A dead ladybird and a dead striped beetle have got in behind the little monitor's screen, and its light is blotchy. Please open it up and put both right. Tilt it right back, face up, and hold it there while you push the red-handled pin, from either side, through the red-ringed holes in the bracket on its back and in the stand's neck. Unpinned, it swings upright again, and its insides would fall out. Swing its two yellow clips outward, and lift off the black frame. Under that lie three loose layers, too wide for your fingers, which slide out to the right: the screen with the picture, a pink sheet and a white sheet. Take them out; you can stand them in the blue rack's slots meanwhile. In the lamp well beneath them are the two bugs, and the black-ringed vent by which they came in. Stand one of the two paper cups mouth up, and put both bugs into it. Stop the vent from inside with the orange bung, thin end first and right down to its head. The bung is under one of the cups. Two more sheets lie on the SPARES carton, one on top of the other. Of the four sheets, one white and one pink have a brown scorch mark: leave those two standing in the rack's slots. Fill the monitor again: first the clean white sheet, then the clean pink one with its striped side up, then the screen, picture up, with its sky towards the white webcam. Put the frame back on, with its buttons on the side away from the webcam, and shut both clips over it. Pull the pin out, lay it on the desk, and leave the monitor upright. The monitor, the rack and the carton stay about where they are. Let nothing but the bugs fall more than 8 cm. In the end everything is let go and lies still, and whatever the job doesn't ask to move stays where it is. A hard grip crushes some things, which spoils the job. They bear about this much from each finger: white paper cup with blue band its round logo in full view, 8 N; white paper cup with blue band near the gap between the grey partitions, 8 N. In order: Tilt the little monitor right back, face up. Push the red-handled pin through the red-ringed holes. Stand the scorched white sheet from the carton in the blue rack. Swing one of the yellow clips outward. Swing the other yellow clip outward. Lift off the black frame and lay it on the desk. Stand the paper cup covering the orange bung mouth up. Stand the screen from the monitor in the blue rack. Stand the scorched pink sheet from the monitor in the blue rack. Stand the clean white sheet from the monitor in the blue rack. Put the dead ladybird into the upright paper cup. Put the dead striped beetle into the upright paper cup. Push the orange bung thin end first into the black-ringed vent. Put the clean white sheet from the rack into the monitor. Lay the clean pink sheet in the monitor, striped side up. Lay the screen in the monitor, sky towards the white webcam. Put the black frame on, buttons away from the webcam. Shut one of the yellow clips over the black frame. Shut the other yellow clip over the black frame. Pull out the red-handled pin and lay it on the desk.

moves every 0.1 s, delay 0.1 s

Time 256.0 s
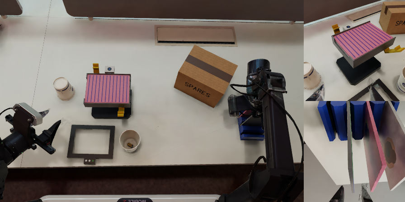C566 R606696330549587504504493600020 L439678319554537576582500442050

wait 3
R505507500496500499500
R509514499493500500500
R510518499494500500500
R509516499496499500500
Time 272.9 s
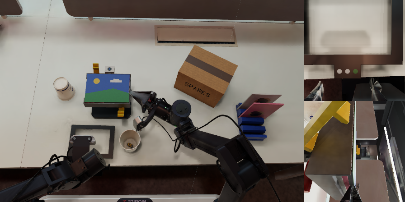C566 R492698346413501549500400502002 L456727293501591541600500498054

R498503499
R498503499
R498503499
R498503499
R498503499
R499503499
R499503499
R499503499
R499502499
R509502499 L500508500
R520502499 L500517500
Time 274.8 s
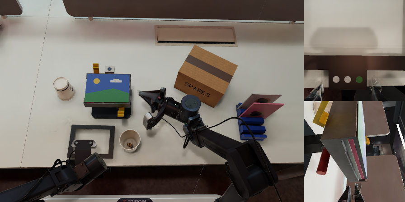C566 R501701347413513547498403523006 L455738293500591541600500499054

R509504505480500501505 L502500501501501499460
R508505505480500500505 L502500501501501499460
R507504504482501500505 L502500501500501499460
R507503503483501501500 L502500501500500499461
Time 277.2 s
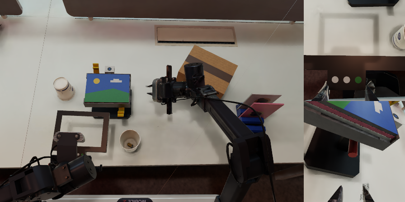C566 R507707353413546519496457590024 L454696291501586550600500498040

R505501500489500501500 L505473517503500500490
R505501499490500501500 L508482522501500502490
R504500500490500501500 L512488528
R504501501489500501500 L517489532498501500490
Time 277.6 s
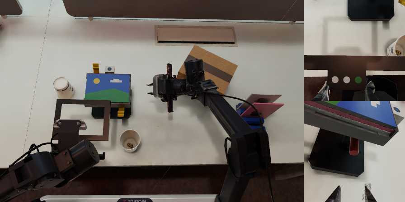C566 R508708354414549513496468595027 L457688300499586552600501500040

R505501500489500502505 L518489532498501499490
R505501499488500502505 L519490533498501499490
R505500500489500501500 L519492532497501499490
R504500499488500501500 L520494533497501499490
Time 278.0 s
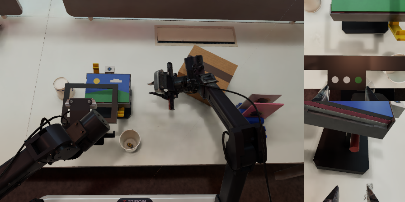C566 R509709355414550508496478598031 L463686311499587549600501501040

R504501499488500502500 L519497533496501499490
R505501499489500502500 L517499529496501500490
R505500499489500502505 L514503523496502500490
R504499499490500502505 L511505518497502499490
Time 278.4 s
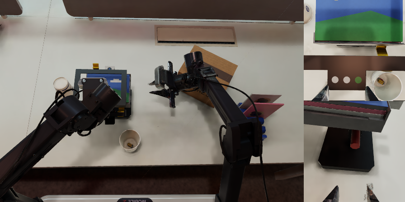C566 R510710356414551501496491600032 L469685324499589545600501501040

R504499499490500502500 L509504515497501499490
R504499499492500502500 L508502512
R503498498495500502500 L505505506
R503497498 L503506502
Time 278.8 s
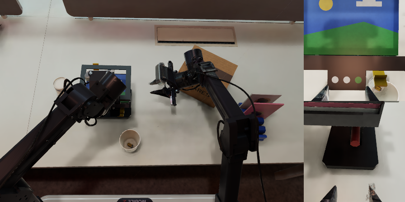C566 R510711356414551496496501600035 L472688330499591541600501501040

R502496498 L503506502
R502496499 L503504502
R502497499 L503503502
R502497499 L503503501
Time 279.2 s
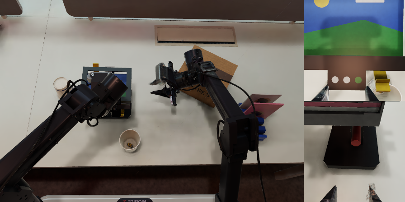C566 R510711356414551496496501600035 L472692330498591541600502501040

R502497499 L502502501
R502497499 L502499501
R502497499 L502497501
R501498499 L502496501
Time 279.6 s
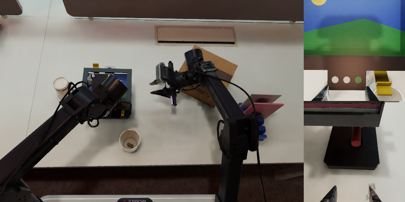C566 R511710356413550496496502600035 L472693330499591541600501501040

R501498499 L502496500
L502496500
L502496500
L502496500
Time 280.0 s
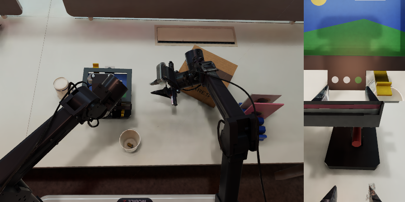C566 R511710356413550496496502600035 L472693330499591541600501501040

L502496500
L502497500
L501498500
hold
hold
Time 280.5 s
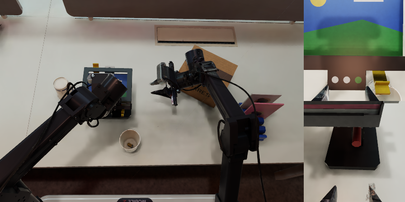C566 R511710356413549496496502600035 L472693330500591542600500500040

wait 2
L500503500
L500508500
L500510500
L500510501
L500505501
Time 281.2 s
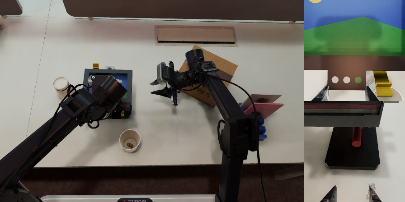C566 R511710356413549496496502600035 L472696330500591542600500500040

L500505501
L500506500
L499506500
L499506501
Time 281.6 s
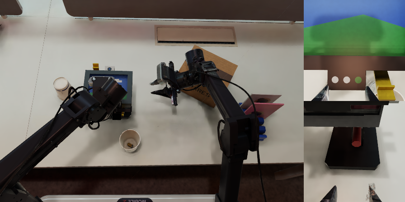C566 R511710356413549496496502600035 L472698330500591542600500500040

L500507501
L500507500
L501504500
hold
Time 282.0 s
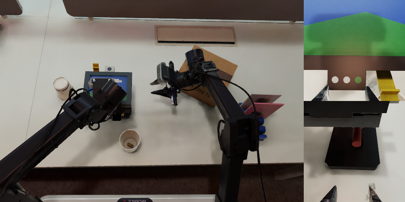C566 R511710356413549496496502600035 L472700330500591542600500500040

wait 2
L500500500499500501514
L501500500500500500509
L500501500499500501507
L499503499
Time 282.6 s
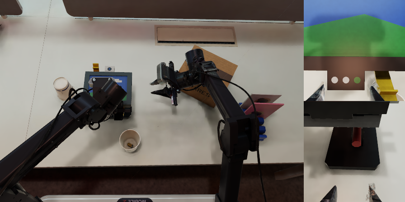C566 R511710356413549496496502600035 L472699331500591542600499500049

L499503498
L498504498
L498499486
L498495474499500501500
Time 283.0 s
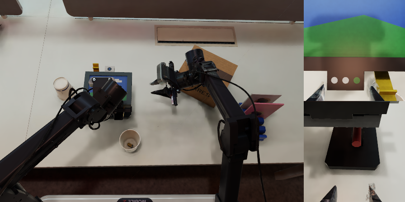C566 R511710356413549496496502600035 L473699330500591542600499500049

L501494470499500501490
L503495475500499501490
L511501482499498502471
L517503487499498502476
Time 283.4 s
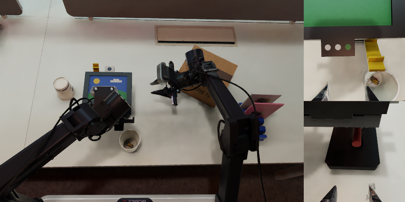C566 R511710356413549496496502600035 L476696320503591542600498498028

L518506493499498502472
L516507496499498502483
L510511501500498502500
L505513505500498503500
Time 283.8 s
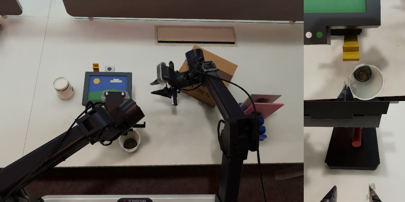C566 R511710356413549496496502600035 L484697318503591541600498498000

L501508510
L499501514
L497495516
L496496514
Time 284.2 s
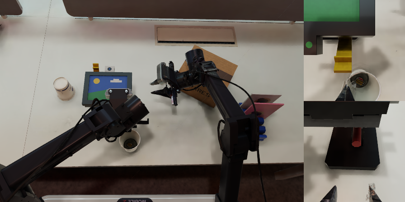C566 R511710356413549496496502600035 L485698322502591542600498500000

L496498514
L496497516
L497497515
L497498514
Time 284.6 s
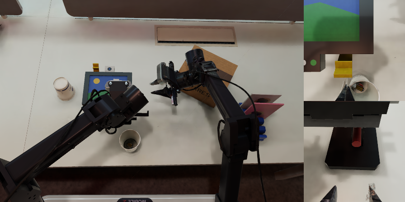C566 R511710356413549496496502600035 L485696328502591542600498500000

L497499514
L497500513
L497501509
L497502506
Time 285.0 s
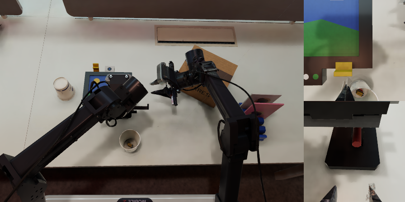C566 R511710356413549496496502600035 L485695331502591540600499499000

L497502506
L497502506
L497502506
L497500502
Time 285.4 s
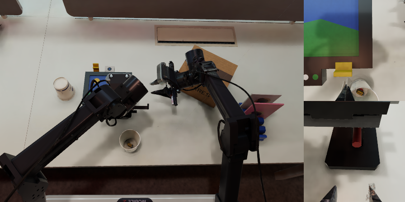C566 R511710356413549496496502600035 L485695331501592540600499499000

L497497499
L497495497
L496494494
L496494492
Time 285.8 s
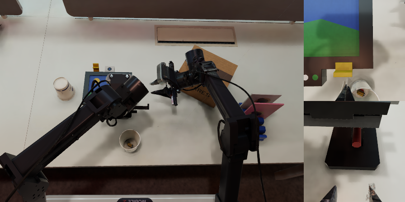C566 R511710356413549496496502600035 L485695331500591541600500500000

L497495491
L498498492
L498500492
L498500492
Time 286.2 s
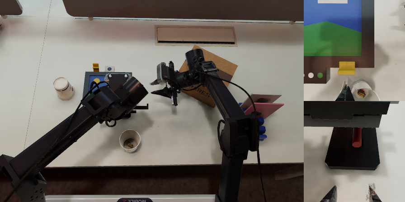C566 R511710356413549496496502600035 L484693331500590543600500501000

L499500492
L499500492
L499500492
L499500492
L499500492
L499500494
L500501496
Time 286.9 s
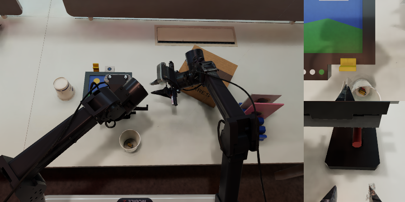C566 R511710356413549496496502600035 L484693330499591542600501500000

L501501497
L501501497
L501501497
L500501498
L501500498
L501500498
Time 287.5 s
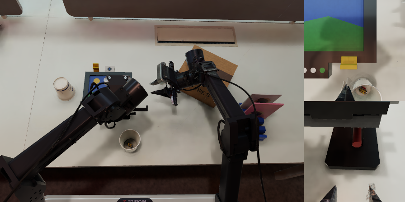C566 R511710356413549496496502600035 L484693329499591542600501500000

L501500498
L501500498
L501500498
L501500498
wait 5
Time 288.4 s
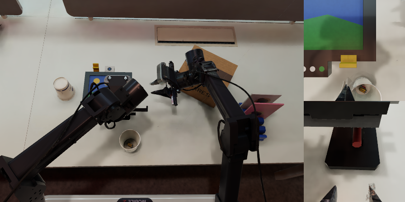C566 R511710356413549496496502600035 L484693329499591541600501500000

hold
L498490500500500500508
L497481501
L490486515501500500514
L484498527501500502508
L487503523
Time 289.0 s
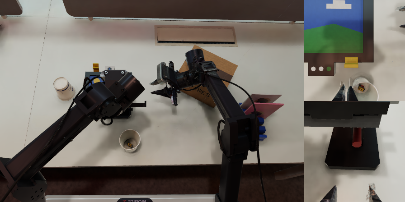C566 R511710356413549496496502600035 L482687332501590543600498501008

L490504524502501501504
L489505530503502500506
L486506536503501500500
L486507536503501501509
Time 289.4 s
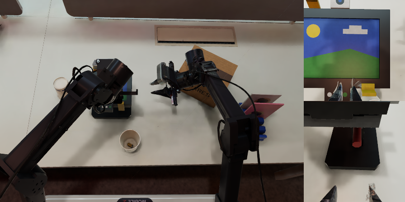C566 R511710356413549496496502600035 L474688343500589546600499502012

L488506536503502501509
L488504535504501500500
L486505535504501500508
L487504535503501500508
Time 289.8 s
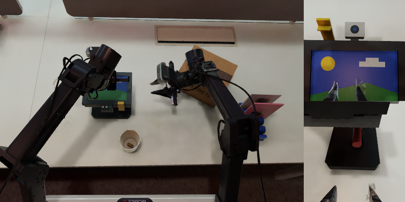C566 R511710356413549496496502600035 L469689354499588548600500502023

L488504534503501500500
L493504522
L495503518502502500508
L496503518502502500508
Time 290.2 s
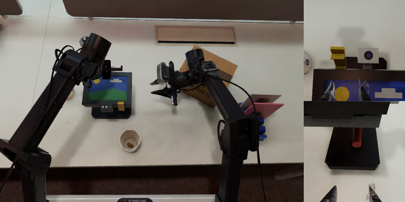C566 R511710356413549496496502600035 L464690363499586551600500502030

L495504519
L495504517
L496503513501501500500
L497503510
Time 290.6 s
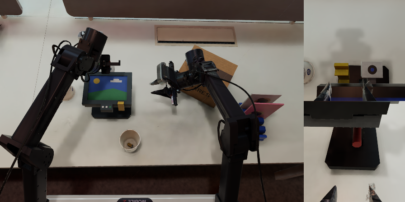C566 R511710356413549496496502600035 L462690369500585552600499501036

L497503510
L497504510501500500500
L497504509
L498503509
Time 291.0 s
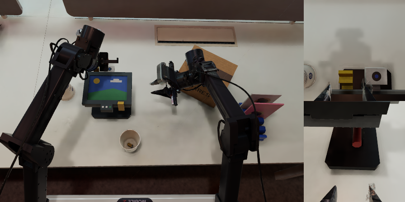C566 R511710356413549496496502600035 L461691371500585553600499501036

L499504507
L500503504
L501502504
L501502504
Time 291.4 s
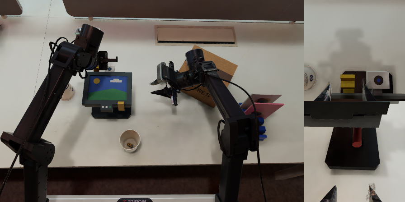C566 R511710356413549496496502600035 L460691373500585553600499501036

L500503503
L500504502
L500504502
L500504502
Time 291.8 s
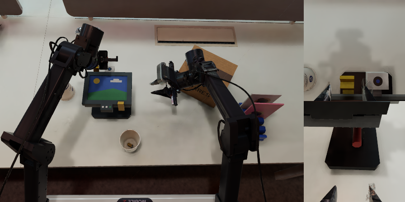C566 R511710356413549496496502600035 L460691373500585553600499501036

L500503503
L500501503
L500501503
L500501503
L500501503
L500501503
L500501503
L500501503
L501501503
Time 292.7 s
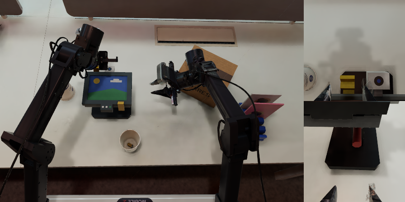C566 R511710356413549496496502600035 L460691373500585553600500501036

L501501502
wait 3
L500509501
L500516502
L500517502501501500495
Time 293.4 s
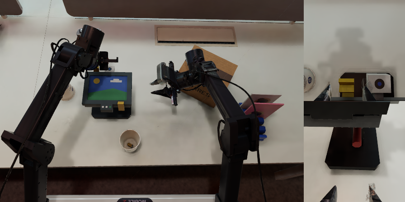C566 R511710356413549496496502600035 L460696374500586552600500501036

L500512502502500500495
L500503501
L500498500
L499495500
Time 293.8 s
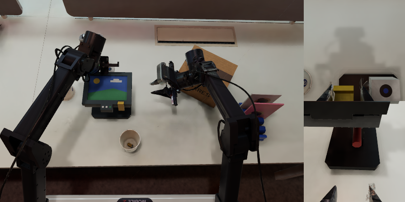C566 R511710356413549496496502600035 L460700374500585552600500500032

L498495500
L498496499501500500495
L499496499501500500495
L499496499501500500495
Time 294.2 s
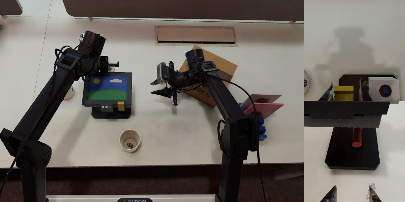C566 R511710356413549496496502600035 L460700374500585553600500500028

L499496499501500500495
L499496499501500500495
L499496499501500500495
L500496499501500500495
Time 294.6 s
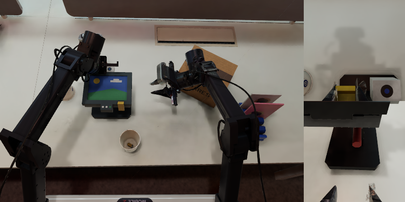C566 R511710356413549496496502600035 L460700374500585553600500500021

L500496499501500500495
L500497499501500500495
L501497499501500500495
L500494496506500500508
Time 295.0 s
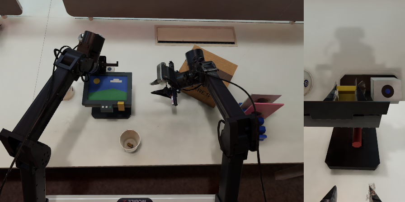C566 R511710356413549496496502600035 L460700374500585553600500500020

L500491493511500499500
L500491491513500499500
L500491490513500500500
L500492490513499500500
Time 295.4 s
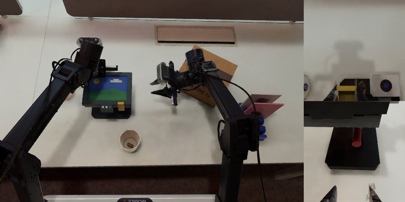C566 R511710356413549496496502600035 L460698372500576565600500500020

L500493489513499500500
L500493489513500500500
L500494489513500500500
L500495493508499500500
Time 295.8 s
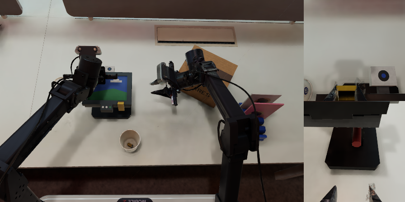C566 R511710356413549496496502600035 L460697369500565576600500500020

L500496496503500500500
L500497496
L501497496
L501497496500500500514
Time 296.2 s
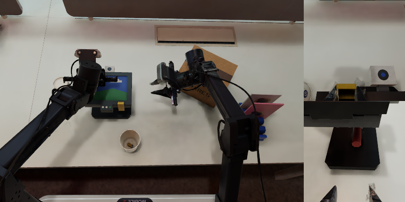C566 R511710356413549496496502600035 L460696368500562579600500500020

L500497496500500500514
L500497497500500500508
L499498498
L499498498
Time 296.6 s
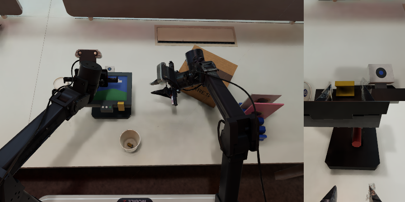C566 R511710356413549496496502600035 L460696367500562579600500500033

L499498499
L499490498
L499482498
L499476499
L499476498
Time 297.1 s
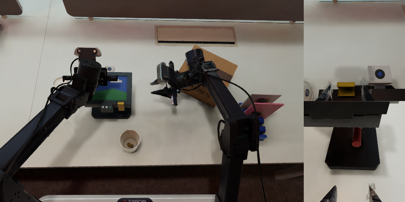C566 R511710356413549496496502600035 L460692368500562579600500500033

L499486497
L499495497
L499499498
L499498499
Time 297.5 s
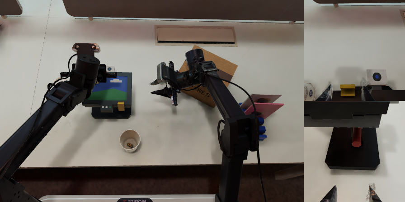C566 R511710356413549496496502600035 L460688367500562579600500499033

L500497499
L500498499
L500498499
L499498499
L499498499
L499498499
L499498499
L500498499
L499498499
R486507500 L507501503495502501500
R473513501 L515504506489504501500
R475512501 L514508504489504501500
R474514502 L515514500487505501500
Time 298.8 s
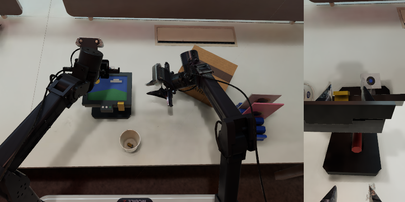C566 R505712356413549495495501600035 L463687370502566575600501497033

R475518504 L516511503487506501500
R478517504 L514510502489505501500
R487511502 L512512500488505502500
R497506503 L513512502487505501500
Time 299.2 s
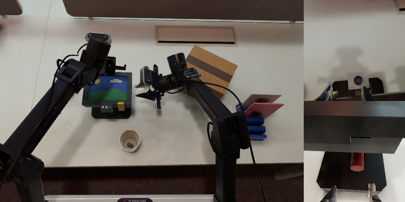C566 R495716355413549495495502600035 L469690372506577564600500490033

R502506504 L510517500490504501479
R502506503 L504521496493503501479
R501506502 L501513498497501501489
R501506502 L501510500499501500486
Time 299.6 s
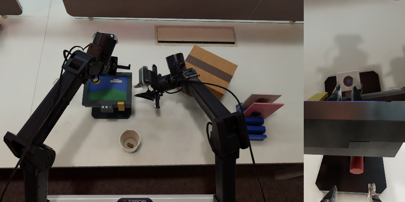C566 R496716355413548495495502600035 L472694372508582556599499487014

R501506502 L501509501500500500487
R501506502 L501509500
R501505502 L500503501
R501504501 L500502500
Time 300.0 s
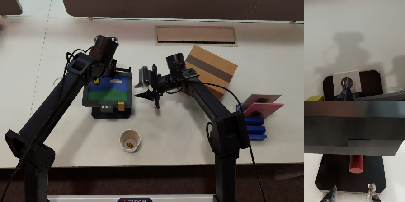C566 R496716356413549495496502600035 L472699372508583555599500486000

R501502501 L500503500
R501502501 L500504500
L500502500
L500502499
